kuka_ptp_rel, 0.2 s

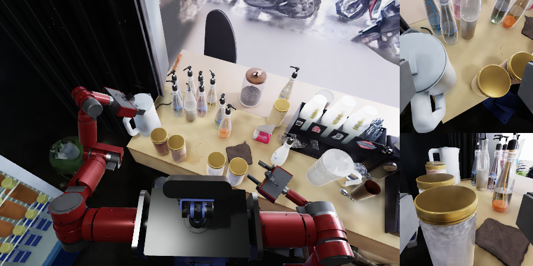R joints 75 -87 90 108 -96 50 -82, 292 -257 191, 64 77 -8, 77 -64 0, 78. L joints -148 -88 104 -102 -43 116 3, 526 301 355, 40 -50 -77, -74 -67 5, 78. Camera -128 -8 1232, 51 1 -86, 3 -100 0

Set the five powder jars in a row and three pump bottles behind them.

R: PTP_REL {A1 1.71, A2 0.21, A3 -1.73, A4 -0.79, A5 3.81, A6 -2.68, A7 -2.98}
